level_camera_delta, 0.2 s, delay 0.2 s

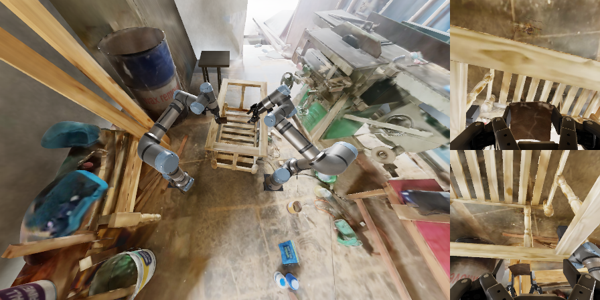R 168 733 686, -61 79 1, -3 -1 -100, 87. L -55 792 721, 22 98 3, -7 -1 100, 62. Camera 1390, -1 87 49, 100 1 0

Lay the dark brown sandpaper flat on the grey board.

R500500500500500500501 L536500489500503500490
